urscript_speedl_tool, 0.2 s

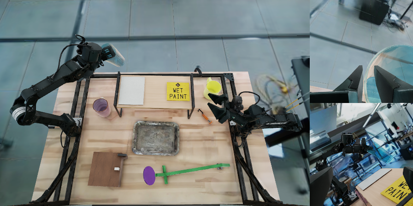R 244 774 374, -84 -31 44, 25 51 82, 81. L -279 751 633, 6 47 88, 93 -34 12, 13. Camera 1038, -1 91 42, 100 1 0

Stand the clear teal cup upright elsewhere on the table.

speedl(in_tool([0.000, 0.000, 0.000, 0.00, 0.00, 0.00]), a=5) # right
rq_move(0) # right
speedl(in_tool([-0.285, -0.249, 0.071, 0.77, -0.51, 0.36]), a=5) # left
rq_move(255) # left
